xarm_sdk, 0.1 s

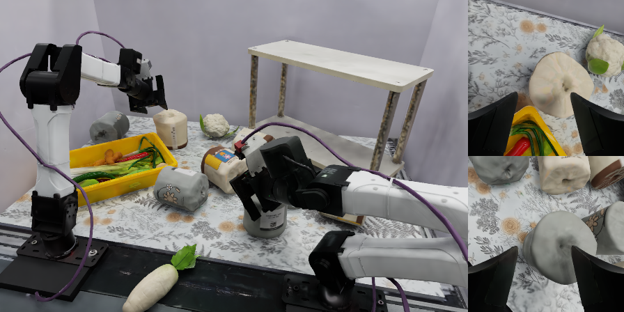R 162 -126 124, 69 57 -46, 72 -64 28, 74. L 543 295 153, 83 -3 -55, 11 -97 22, 75. Camera -446 -198 597, 84 18 -52, 21 -98 0
right.set_servo_cartesian([161.7, -126.2, 124.2, 148.3, -57.6, 75.7])
right.set_gripper_position(692)
left.set_servo_cartesian([543.3, 295.3, 152.5, 158.1, -53.5, 24.4])
left.set_gripper_position(698)

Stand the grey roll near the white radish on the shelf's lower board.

right.set_servo_cartesian([166.4, -117.3, 117.6, 146.8, -60.1, 77.6])
right.set_gripper_position(690)
left.set_gripper_position(691)
